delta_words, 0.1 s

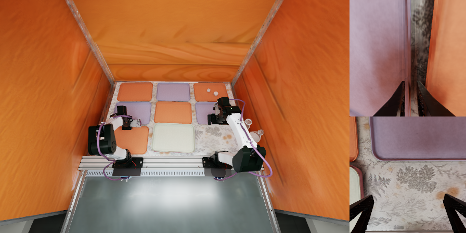R 293 793 421, 0 96 27, 100 0 2, 91. L -329 924 463, 0 94 35, 1 35 -94, 14. Camera 944, 1 86 50, 100 -2 0

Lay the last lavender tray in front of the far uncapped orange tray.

R right 2 up 1 near 1 tipaway 0 open 1 L left 1 up 26 near 3 tipaway 0
